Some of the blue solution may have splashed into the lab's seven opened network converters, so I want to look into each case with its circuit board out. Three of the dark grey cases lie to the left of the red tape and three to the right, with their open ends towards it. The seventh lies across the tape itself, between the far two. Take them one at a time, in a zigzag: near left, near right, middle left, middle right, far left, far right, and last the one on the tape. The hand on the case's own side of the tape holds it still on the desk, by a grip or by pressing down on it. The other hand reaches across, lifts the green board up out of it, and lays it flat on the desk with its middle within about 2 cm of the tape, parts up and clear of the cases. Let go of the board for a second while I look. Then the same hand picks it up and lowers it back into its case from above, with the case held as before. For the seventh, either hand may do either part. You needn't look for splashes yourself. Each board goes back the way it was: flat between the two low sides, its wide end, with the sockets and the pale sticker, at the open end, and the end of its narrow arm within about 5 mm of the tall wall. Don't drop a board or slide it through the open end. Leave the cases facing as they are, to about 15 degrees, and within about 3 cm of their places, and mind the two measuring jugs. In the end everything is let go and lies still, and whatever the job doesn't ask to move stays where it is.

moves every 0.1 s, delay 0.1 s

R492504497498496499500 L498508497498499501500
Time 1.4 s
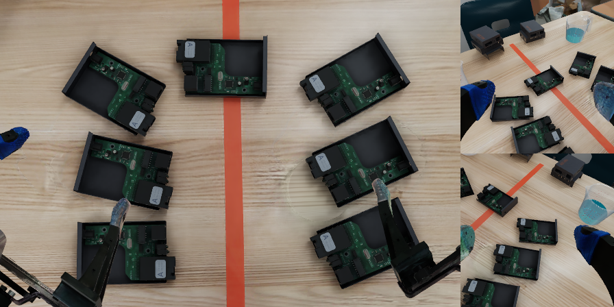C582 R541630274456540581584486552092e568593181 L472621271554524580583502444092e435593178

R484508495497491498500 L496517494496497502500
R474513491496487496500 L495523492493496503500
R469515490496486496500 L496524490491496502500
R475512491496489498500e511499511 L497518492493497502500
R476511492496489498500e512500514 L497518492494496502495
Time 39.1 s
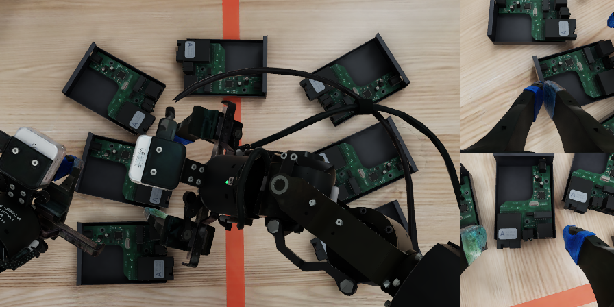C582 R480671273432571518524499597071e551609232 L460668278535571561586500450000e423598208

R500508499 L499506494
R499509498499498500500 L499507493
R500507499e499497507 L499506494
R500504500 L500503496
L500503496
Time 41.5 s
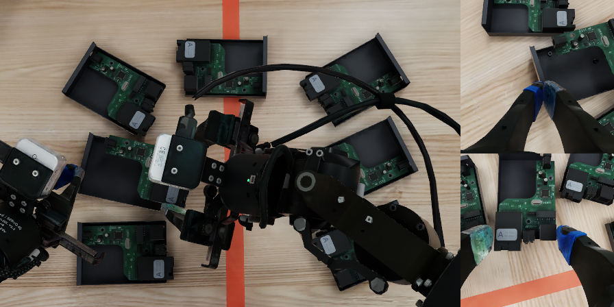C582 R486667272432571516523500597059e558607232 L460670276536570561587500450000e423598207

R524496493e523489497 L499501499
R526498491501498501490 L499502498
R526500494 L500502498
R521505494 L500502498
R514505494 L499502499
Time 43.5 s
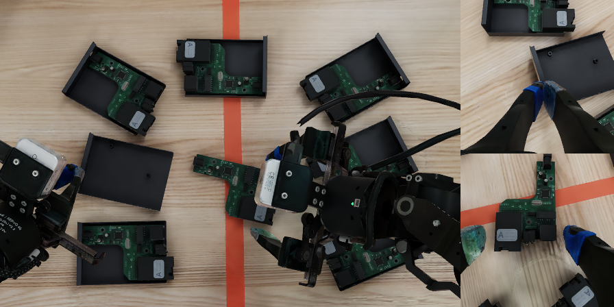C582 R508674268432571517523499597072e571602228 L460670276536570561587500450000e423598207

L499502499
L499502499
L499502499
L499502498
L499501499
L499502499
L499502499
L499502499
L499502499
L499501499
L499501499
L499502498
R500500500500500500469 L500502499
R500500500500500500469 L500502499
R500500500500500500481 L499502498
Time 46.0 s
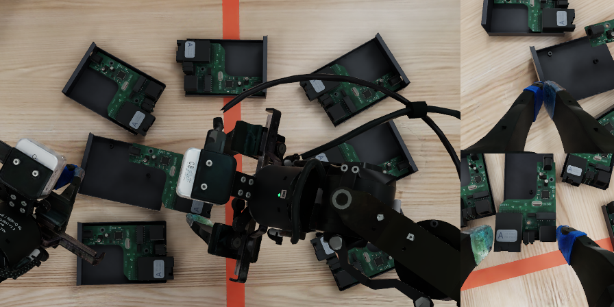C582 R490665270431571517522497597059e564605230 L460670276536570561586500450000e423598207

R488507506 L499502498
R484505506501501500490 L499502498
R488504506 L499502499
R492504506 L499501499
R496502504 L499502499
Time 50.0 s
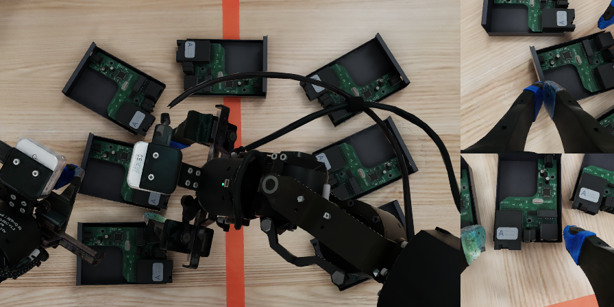C582 R479674272431571515520499598072e551608235 L460670276536570561586500450000e423598207

R508485500499502499500 L500487511500501501500
R519476503500507500500 L512478512501506501500
R526471504500511502500 L523470514504510500500
R532479505500511501492 L535473513506510498514
R530486507501509501492 L539483509505509498510
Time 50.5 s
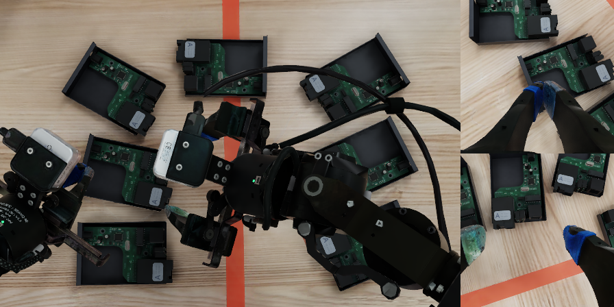C582 R488666274434572522530499595071e560606231 L465666276539574554582500442001e422597208

R530491508501509501494 L542489506504508498507
R519495505500506501500 L528489509504504497500
R519497506500506501484 L527489509504504497514
R523496507500508502484 L532490508504506499514
R535498510500510500491 L542490507505508498509
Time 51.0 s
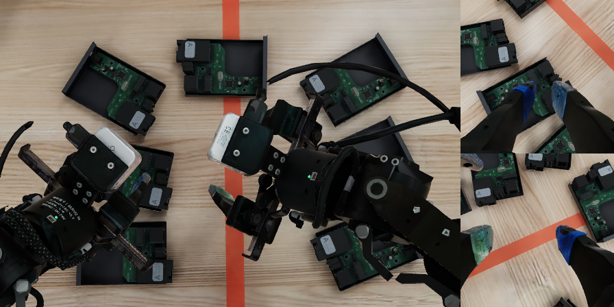C582 R500663277436571530541499591054e569603227 L479665275545574549574499433019e426601211

R535498510500510500484 L543489507505508497517
R533497510501509501484e511495487 L541490506504508498516
R533497509501509500490e510495487 L540491506504508498509
R533498508500509500483 L541491507504508498516
R533498508500509500484 L541492507503508498516
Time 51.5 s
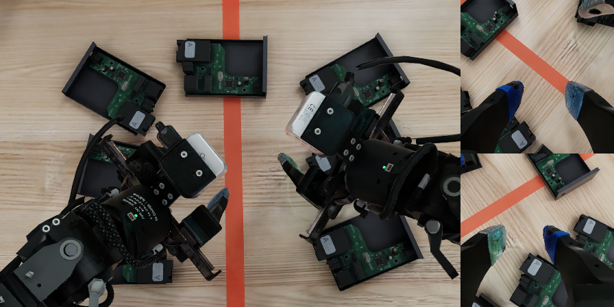C582 R517662281442571540556499583031e575600222 L498664273553573543563500422042e434607216

R534499508500509500491 L541491507503508498510
R535501508499510500487 L540492507504507498517
R536502508499510500488 L540493506504507498515
R534501508500509500494 L539494505503508498509
R522502505500506500500 L525493507503505498500
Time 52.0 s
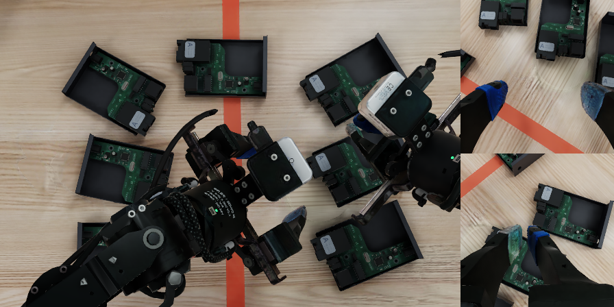C582 R533661286449571548568499573004e580596219 L517664272559573535551500414069e444612222

R518504504500504500496 L520495509503503498500
R517505504500504501500 L519499509503502499500
R519506505500505500500 L522498508503503498500
R516505505500504500500 L519497508504502497500
R513504504 L515496509504501497500
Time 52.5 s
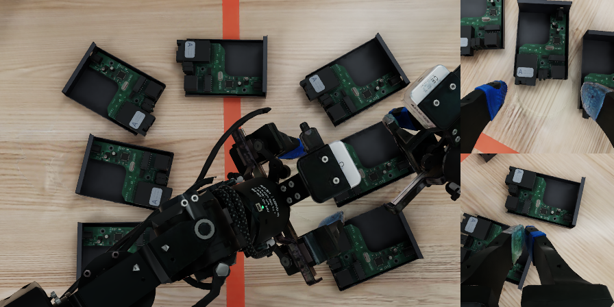C582 R542663288452571552573499568000e581595219 L526666271561574531545500411069e452613226

R508502502 L510495509503501498500
R503503502 L506495510503500498500
R500505502 L504498510502500498500
R499507501 L504500509502500497500
R498507501 L503499509502500497500
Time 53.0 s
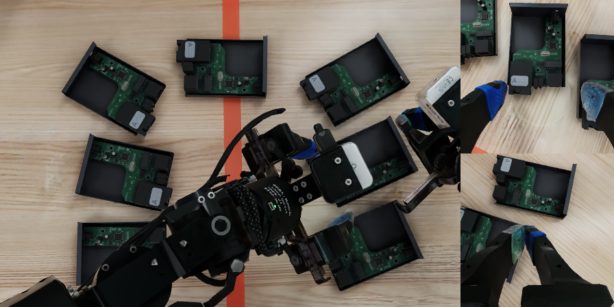C582 R545665288453571552574499567000e580595219 L529668272561574529543500410069e454613227

R498508500 L503499509502500497500
R498505500 L504496509503499497500
R498502500 L504494509503499498500
L504492509503499498500e499498507
L504492509503499498500
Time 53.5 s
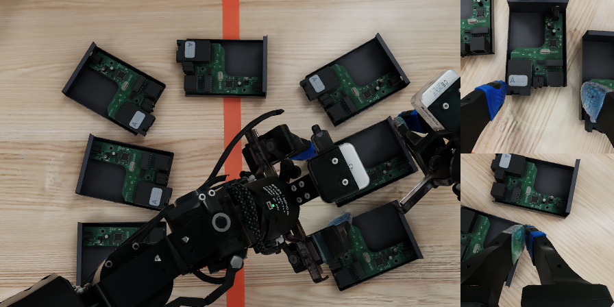C582 R545668288453571552574500567000e579597220 L529670271562573528542499409069e455613227

L503492510503499498500
L501493510503499498500
L501494508
L500496506
L500498503
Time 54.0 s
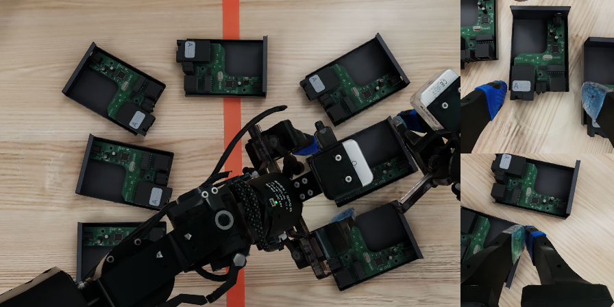C582 R545668288453571552574500567000e579597220 L530669273562572530542501409069e455613229

hold
hold
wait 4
R501503497 L500504500499500499500
R502505495 L500507500
R503507493 L498510500
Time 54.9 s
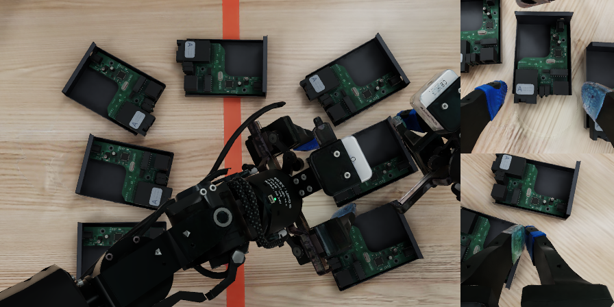C582 R545668288453570553574499567000e579597220 L530669274563571531543501410069e455613229

R503507494 L500509499
R503508493 L501509499499501500500
R502507494 L501509498
R502506494 L500508499
R501503496 L500505498
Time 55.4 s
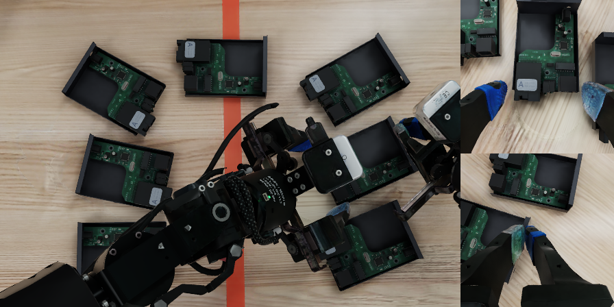C582 R546670287453570553574499567000e578597220 L529673274564571530543499410069e456613230

R501502497 L501502498
R501502497 L502501498
R501502498 L502501498
R501502498 L501501498
R501502498 L501501498
R501501498
R501501498
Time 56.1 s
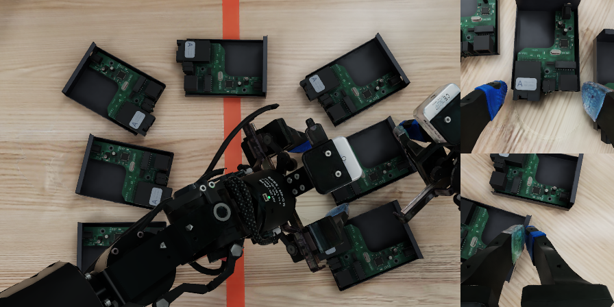C582 R546670286453570553574499567000e578597219 L529674274564571530543499410069e457613230

R501501498
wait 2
L500500500500500500472
L500500500500500500472
L500500500500500500483
L500500500500500500484
L496497499499500500484
L493493498
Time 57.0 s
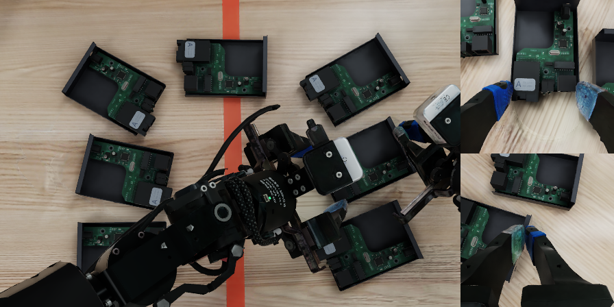C582 R546670286452570554574499567000e578597219 L529673274564571529542499409058e456613230

L491487498
L491482498
L481484497
L469487498
L472494499
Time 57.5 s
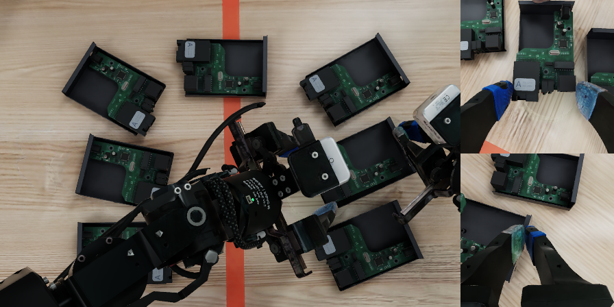C582 R546670286452570553574499567000e578597219 L523667273564571529541500409058e449612228

L474496505
L472496509
L473498512501498500490
L472500513
L473500513
